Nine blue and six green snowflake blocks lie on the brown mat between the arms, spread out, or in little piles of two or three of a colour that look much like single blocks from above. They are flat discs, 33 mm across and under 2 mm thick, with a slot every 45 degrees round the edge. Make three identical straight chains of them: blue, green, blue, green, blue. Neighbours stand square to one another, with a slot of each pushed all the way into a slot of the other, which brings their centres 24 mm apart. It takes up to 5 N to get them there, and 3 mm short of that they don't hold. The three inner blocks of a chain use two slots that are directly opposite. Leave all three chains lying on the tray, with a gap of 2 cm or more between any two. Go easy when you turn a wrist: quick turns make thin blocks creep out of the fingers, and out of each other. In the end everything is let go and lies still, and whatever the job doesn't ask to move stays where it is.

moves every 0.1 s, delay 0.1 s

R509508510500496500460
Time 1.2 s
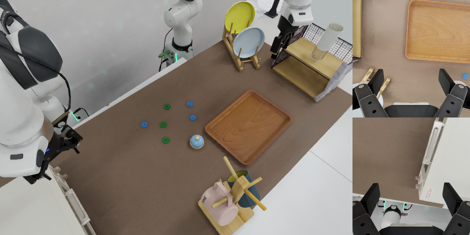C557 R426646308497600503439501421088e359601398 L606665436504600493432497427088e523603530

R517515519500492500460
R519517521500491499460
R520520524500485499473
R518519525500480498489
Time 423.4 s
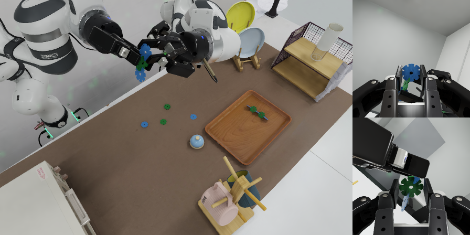C557 R486581335570494429449426456040e330603396 L486576336436455438450463578032e514620493

hold
R500501500
R490503510500500503500
R479504521500501504500
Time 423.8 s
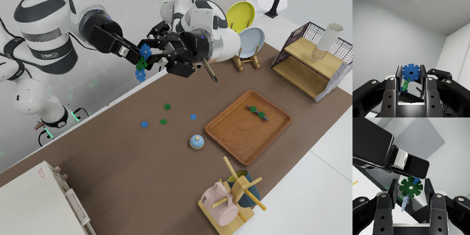C557 R486581335570493429449426456041e330604397 L486576336436455438450463578032e514620493

R469507531500501506500
R467510529500501506500
R466522529500501509500
R466531528499502513500
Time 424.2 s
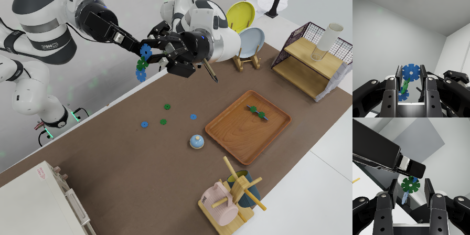C557 R482579344570495429452423458041e325605397 L486576336436455437450463578032e514620493

R468538530499503516500
R474533524499502514500
R479538522499502514500
R484543519499502515500
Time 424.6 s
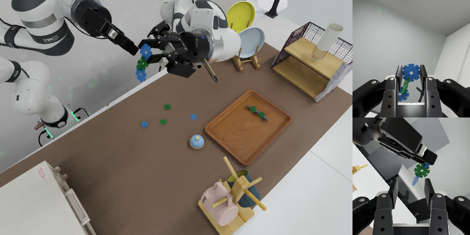C557 R476586353569502428462416461041e318607399 L486576336436455437450463578032e514620493

R486549521499502517500
R488540516499502514500
R491541515499501514500 L500498502501501501490
R493543514500501515500 L500497503502502502490
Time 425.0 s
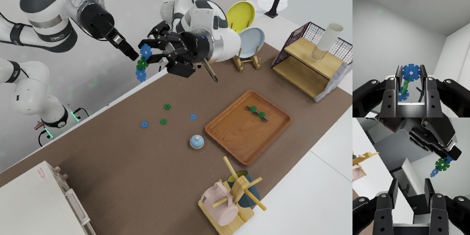C557 R475596359568511427475410463041e316608400 L486576336436455437450462578032e514619493

R495549516500501517500 L501495504503503503490
R495539512500501513500 L501496503502502502490
R499540513500500514500 L501495504504503502490
R503543513500500516500 L501494504505504503490
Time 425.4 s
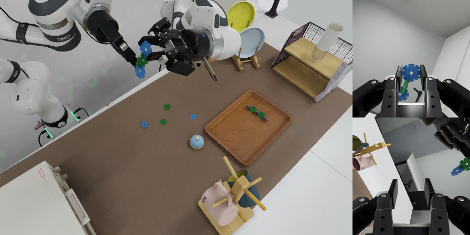C557 R474607364566519427488407465041e316608401 L486575337436455438453459578032e514619493

R506549515501499518500 L502493505506504504490
R507539512501500514500 L502494503504503503490
R510541513501499514500 L503494503505504503490
R511544514501499516500 L503494503507505504490
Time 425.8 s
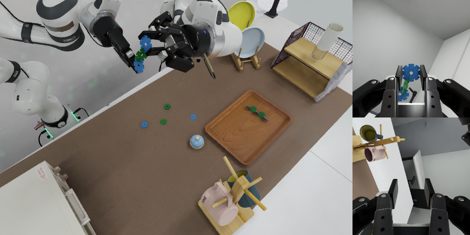C557 R475617368563527428501406466041e318607401 L486573338435455438458453578032e514618494

R511549516501498518500 L504493503508506505490
R512552518502497520500 L504492503509507507490
R512554519502497521500 L504491503510508508490
R511551518502497520500 L503492502510508508490
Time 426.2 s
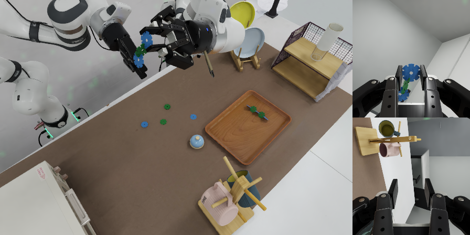C557 R478629373560538429518408466041e322605401 L487571340434457438466444575032e514618495

R510551518503496520500 L502494501513509511490
R510551518503495520500 L501495500515511514490
R509547516503495519500 L501497499516511515490
R509548515504495519500 L501497499517512516490
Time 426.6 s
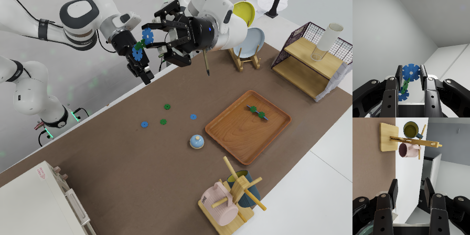C557 R480642379555550433538413467041e328604401 L487570341433458438481430569032e514618495

R509550515504494520500 L501497499518513517490
R509546513504495518500 L501497498517512516490
R509546514505494519500 L501497498518512517490
R509548515506493519500 L501497498519512518490
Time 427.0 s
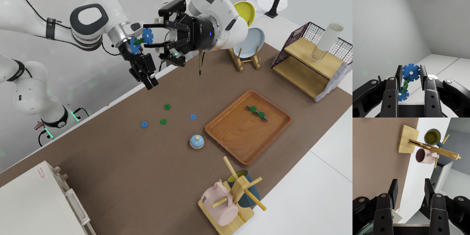C557 R481655384549561438555423468041e333602401 L487570341433458439502416555032e515618495

R510542513506493517500 L501497498517511516490
R511543514506492517500 L501497497518511517490
R512545515507491518500 L502497497519512519490
R512540513507492515500 L502497497517510517490
